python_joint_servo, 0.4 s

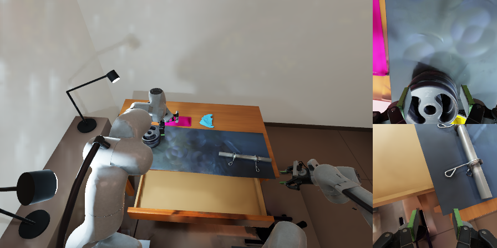R joints 63 -48 -109 -136 -13 139 -112, 424 -521 94, 29 56 -77, 95 -27 16, 57. L joints -10 32 3 -94 -4 129 80, 693 216 142, 5 -4 -100, -99 -11 -4, 80. Camera -64 44 1097, 65 2 -76, 6 -100 3
right.servo_j([1.100, -0.843, -1.899, -2.372, -0.235, 2.419, -1.962])
right.gripper.move(0.057)
left.servo_j([-0.177, 0.563, 0.061, -1.636, -0.069, 2.249, 1.396])
left.gripper.move(0.080)

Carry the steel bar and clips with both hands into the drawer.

right.servo_j([1.344, -0.758, -1.943, -2.256, -0.305, 2.447, -1.861])
right.gripper.move(0.058)
left.servo_j([-0.260, 0.551, 0.042, -1.713, -0.049, 2.324, 1.303])
left.gripper.move(0.081)
